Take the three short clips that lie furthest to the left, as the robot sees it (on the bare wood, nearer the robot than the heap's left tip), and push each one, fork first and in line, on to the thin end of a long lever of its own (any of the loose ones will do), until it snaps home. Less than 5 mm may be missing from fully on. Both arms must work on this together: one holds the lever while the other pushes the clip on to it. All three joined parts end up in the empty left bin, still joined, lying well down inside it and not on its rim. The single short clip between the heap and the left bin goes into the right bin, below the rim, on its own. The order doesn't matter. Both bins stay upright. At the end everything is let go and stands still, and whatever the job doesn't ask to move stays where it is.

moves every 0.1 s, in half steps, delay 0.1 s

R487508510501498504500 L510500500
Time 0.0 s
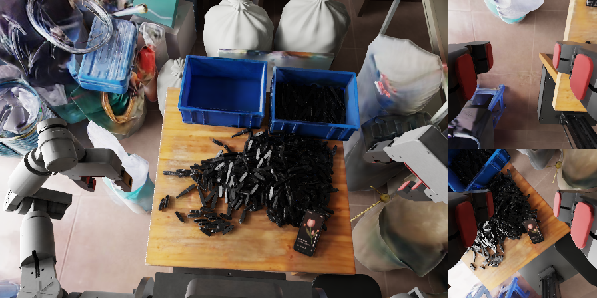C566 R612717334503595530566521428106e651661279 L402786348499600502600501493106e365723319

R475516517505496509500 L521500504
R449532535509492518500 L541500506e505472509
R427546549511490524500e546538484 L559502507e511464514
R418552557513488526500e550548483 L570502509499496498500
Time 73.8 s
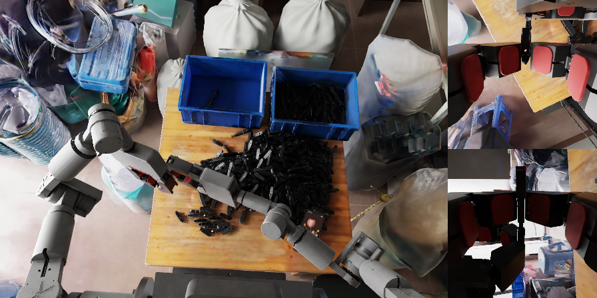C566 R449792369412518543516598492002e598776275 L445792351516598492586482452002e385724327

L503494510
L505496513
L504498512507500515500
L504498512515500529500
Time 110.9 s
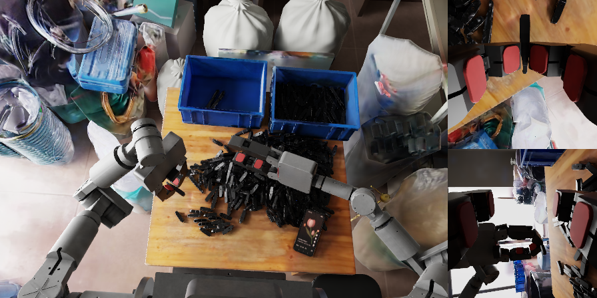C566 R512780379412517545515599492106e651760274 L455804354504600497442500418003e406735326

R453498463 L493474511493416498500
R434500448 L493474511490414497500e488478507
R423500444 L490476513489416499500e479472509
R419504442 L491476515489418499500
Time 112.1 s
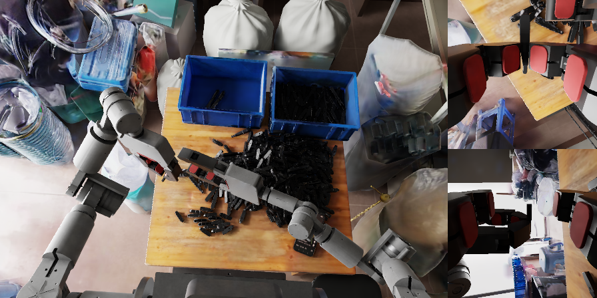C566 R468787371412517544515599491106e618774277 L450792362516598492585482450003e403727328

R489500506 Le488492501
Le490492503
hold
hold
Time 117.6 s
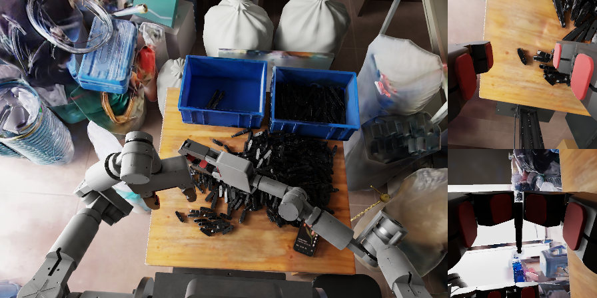C566 R463789382412518544515598490002e612766289 L458795336504600498598496521106e408732327

L524566453502460506500
L513564472501476504500e494524492
L505548486500488503500e482508499
L502530496
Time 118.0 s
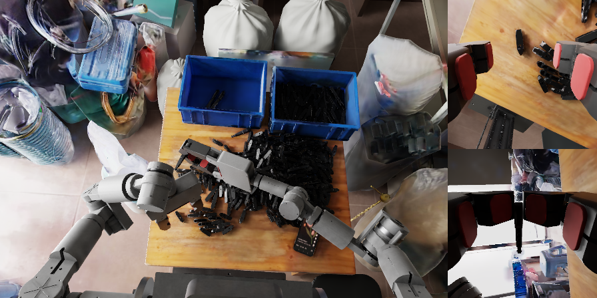C566 R463789383412518544515598490002e613766289 L463808327500600499588501547106e411739325

L498514501
hold
hold
hold
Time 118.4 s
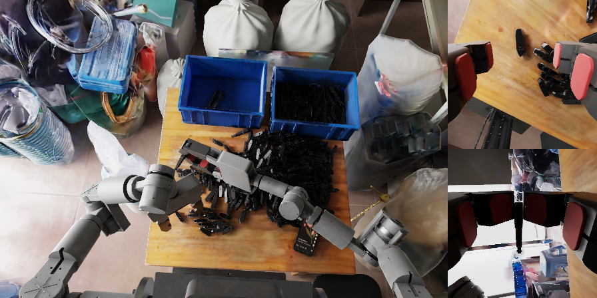C566 R463789383412518544515598490002e613766289 L463811327500600499588500548106e409740325

L489498496500500503500
L480498490497500505500
L457496480493500511500
L438494472491500515500
L439498474491500515500
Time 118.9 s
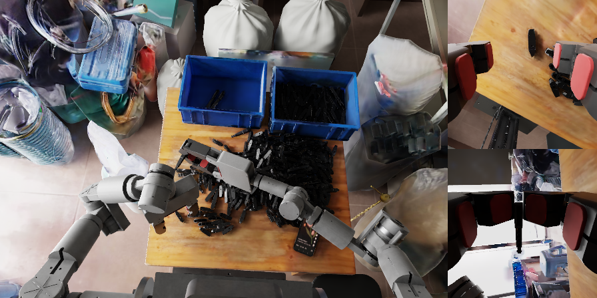C566 R463789383412518544515598490002e613766289 L457810323494600496588507547106e408740325

L450504478494500512500e479484506
L467510487496500508500e477486506
L485514497
L494512502
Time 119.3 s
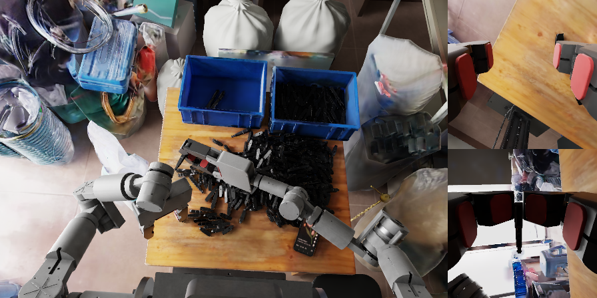C566 R463789383412518544515598490002e613766289 L448811320487599492587516547106e405738326

L497508502
L498504501
hold
hold
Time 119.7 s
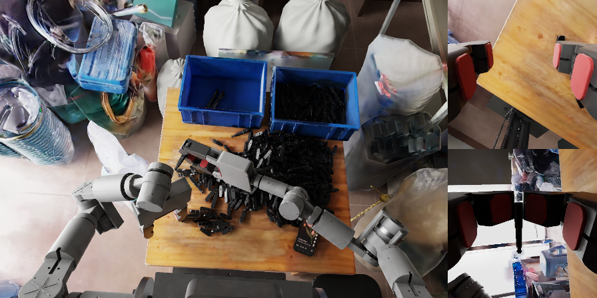C566 R463789383412518544515598490002e613766289 L447813320487599492587516547106e404738326

hold
L492500503
L486500508
L486500508
L486500508
L486500508
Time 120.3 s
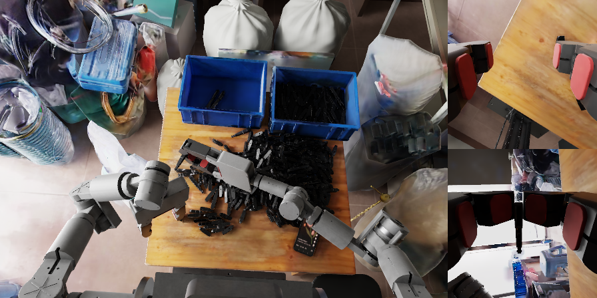C566 R463789383412518544515598490002e613766289 L445813322487599492587515546106e402738326

L488500507
L489500506
L491500505
L491500505
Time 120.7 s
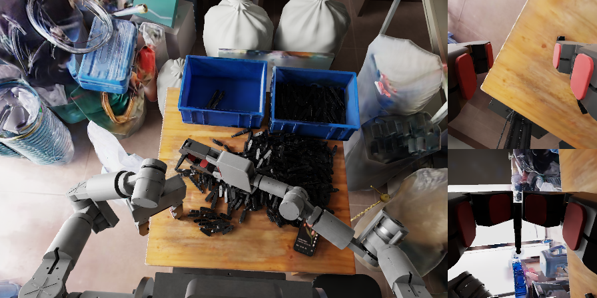C566 R463789383412518544515598490002e613766289 L443813323487599492587515546106e400738325

L492500506
L492500506
L492500503
L492500503
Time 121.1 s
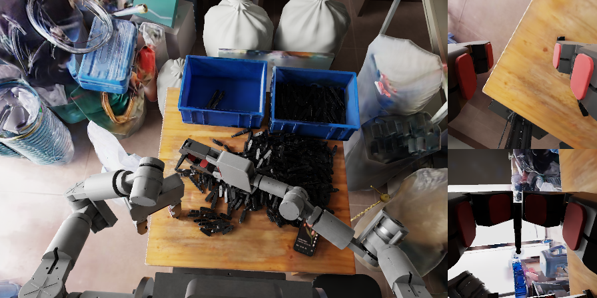C566 R463789383412518544515598490002e613766289 L442813324487599492587515546106e398738325

L495500504e490492503
L495500504e490490503
L495500504
L494500502
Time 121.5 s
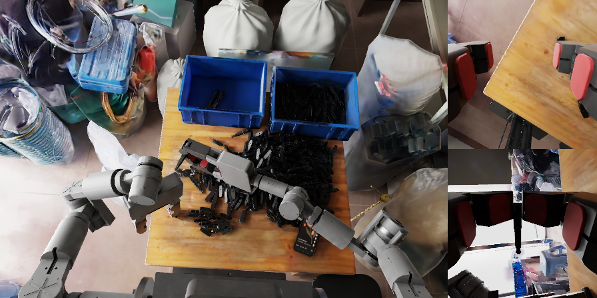C566 R463789383412518544515598490002e613766289 L441813325487599492587515546106e397737326

L496500501
L494500502
L494500502
L495500504
